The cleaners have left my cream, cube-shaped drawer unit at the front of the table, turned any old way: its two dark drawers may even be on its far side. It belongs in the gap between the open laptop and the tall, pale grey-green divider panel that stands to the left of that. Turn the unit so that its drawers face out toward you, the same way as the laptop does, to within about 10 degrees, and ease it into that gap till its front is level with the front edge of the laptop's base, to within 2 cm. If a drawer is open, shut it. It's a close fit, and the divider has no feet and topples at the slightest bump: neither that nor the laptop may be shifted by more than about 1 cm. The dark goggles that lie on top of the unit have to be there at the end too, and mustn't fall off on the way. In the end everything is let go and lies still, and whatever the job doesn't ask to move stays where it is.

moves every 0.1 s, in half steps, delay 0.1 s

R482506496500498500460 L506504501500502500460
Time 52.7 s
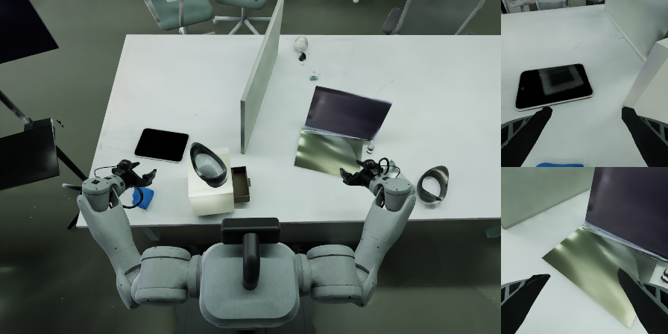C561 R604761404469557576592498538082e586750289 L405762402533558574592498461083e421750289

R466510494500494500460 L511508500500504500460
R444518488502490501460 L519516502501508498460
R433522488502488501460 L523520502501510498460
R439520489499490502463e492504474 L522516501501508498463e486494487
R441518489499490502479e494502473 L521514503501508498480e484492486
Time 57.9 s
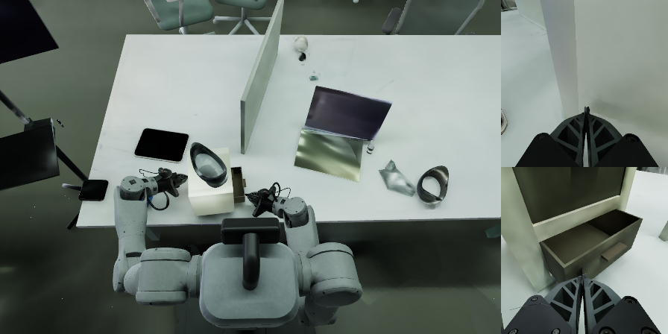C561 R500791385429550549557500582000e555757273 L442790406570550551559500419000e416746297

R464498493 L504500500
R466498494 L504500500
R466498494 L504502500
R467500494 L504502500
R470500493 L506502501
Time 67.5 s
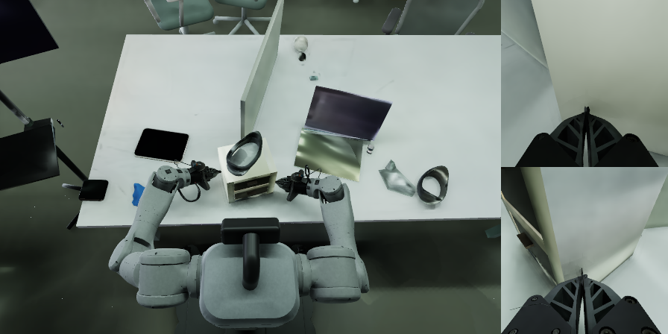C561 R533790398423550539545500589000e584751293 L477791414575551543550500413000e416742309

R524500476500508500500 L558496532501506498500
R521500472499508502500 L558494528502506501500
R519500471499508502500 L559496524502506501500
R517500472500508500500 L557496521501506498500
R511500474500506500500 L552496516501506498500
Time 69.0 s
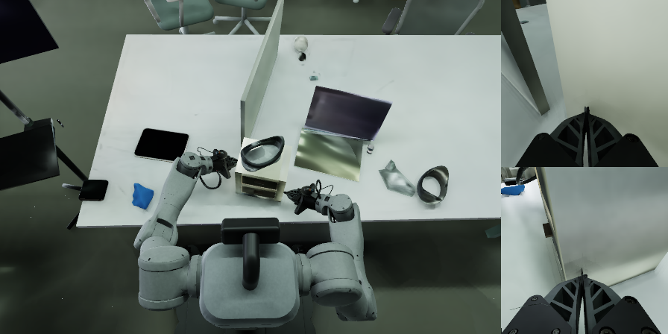C561 R542790387428551548556500583000e585750276 L497790425577550539545500411000e430742323

R498498495 L519500497
R498500495 L515500496
R496498498 L511502494
R496498498 L511502496
R496498498 L509502495
R496498500 L509502495
R496498500 L509500495
R496498500 L509500495
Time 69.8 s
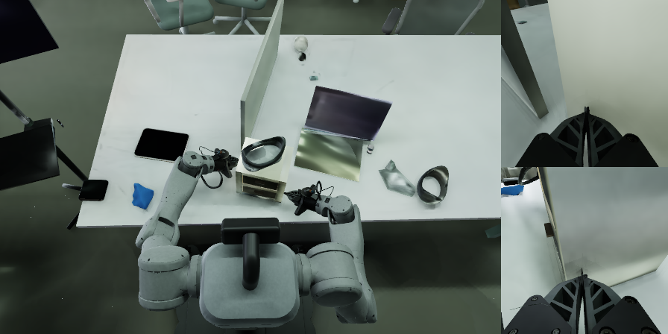C561 R542790386429550549557500582000e585750275 L498790426577550539545500411000e431742324

L507500494
L507500494
L506500496
L506500496
L507500494
L507500494
L506500496
L506500496
R504494502 L489500486496502498540
R513490506 L470498478495500498540
R521484512 L457496459491496496540
R528480515 L450496450489492495540
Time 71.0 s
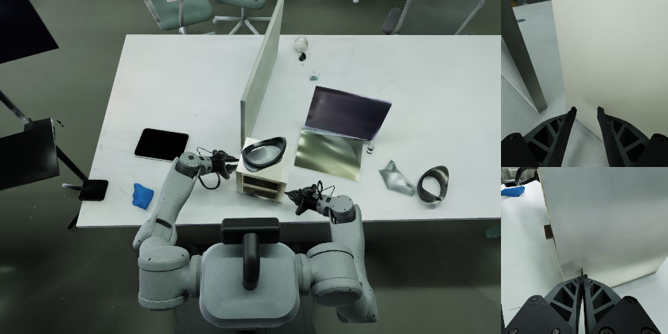C561 R544788387428549549556500583000e586749276 L495789421578550537545497411043e427742320

R531484514 L448500453489492495539
R531486514 L449500451487490494524
R531484514 L449496447486488496508
R533482515 L447496442485488495500
R524488510 L463498464490492498500
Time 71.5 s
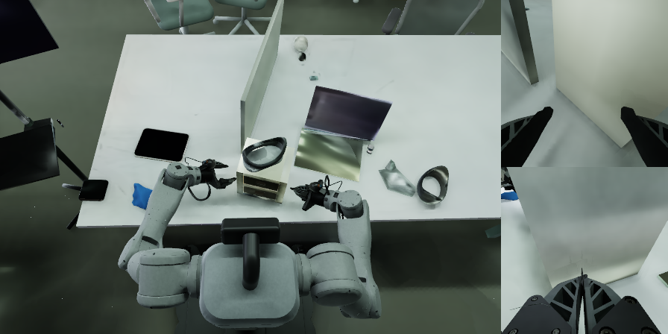C561 R550784390428549549556500583000e589748279 L485787407578551537550484415081e419744306

R524488510 L471498461488488497500
R530484511 L473490447483484495500
R536482514 L471496437481486494500
R537482516 L492494440479484493500e503512434
R540478518 L510492439475482491500e518518434
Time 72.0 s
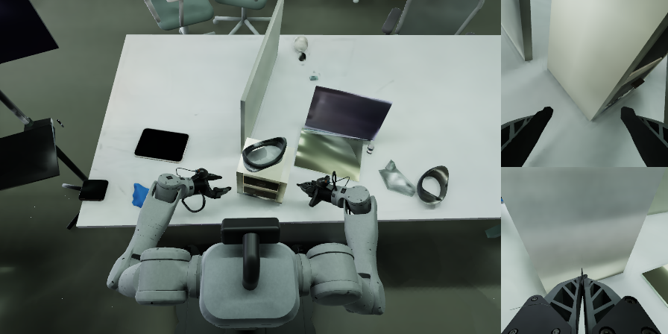C561 R556780392428550549556500583000e592746282 L481786394576553537558469425081e415746293

R533482515 L515492456484486493500
R529484513 L527494468485488495500
R529484513 L545492472483486495500
R535482515 L557486470483486490500
R533482515e527480512 L560490478484488491500
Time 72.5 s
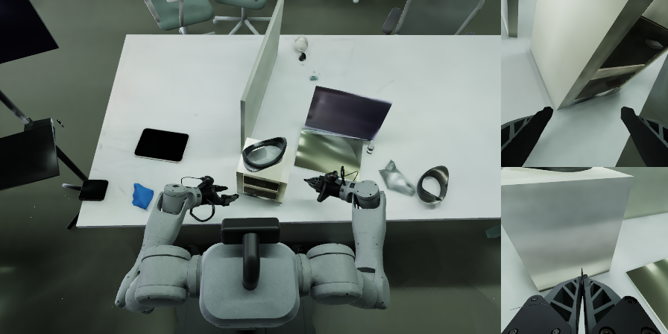C561 R563775395428550549556500583000e596744285 L492784383575554537564453439081e423751283

R533482515e529478513 L563490486487490494500e545518492
R530486511 L559492489487490494500e541516496
R521490507 L541494492491494496500
R518490508 L532496497495496498500
R518490508 L529498500495496498500
